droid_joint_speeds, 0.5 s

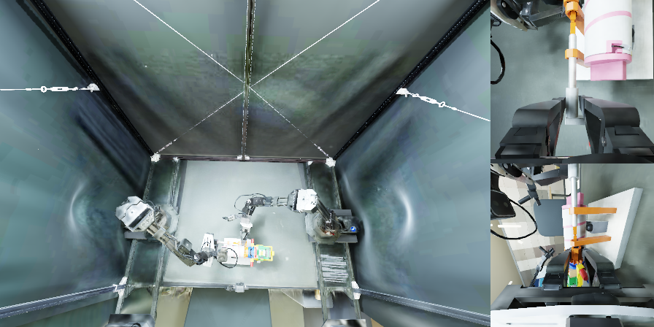R joints -13 33 11 78 76 -45, -104 -8 102, -92 22 -31, 31 -4 -95, 18. L joints -36 4 30 39 57 -53, -109 131 107, 37 -38 -84, -91 3 -42, 14. Camera -196 16 1252, 43 -2 -90, 1 -100 3

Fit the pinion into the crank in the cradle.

[0.00, 0.00, -0.01, 0.00, 0.00, 0.01, 1.00, 0.01, 0.02, -0.02, -0.01, 0.00, 0.02, 1.00]
